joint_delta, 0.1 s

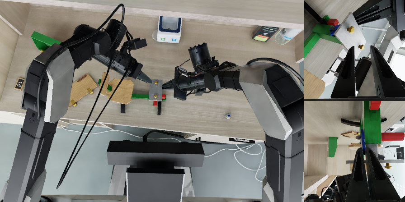R joints 27 127 -78 4 31 123, 374 -42 113, 3 71 -71, -100 4 1, 3. L joints -26 141 -125 55 -46 4, 380 17 164, -28 -75 -60, -38 -48 79, 18. Camera 152 -2 830, 23 0 -97, 2 -100 0

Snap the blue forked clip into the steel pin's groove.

R504506498491493503497 L500500500500500500499
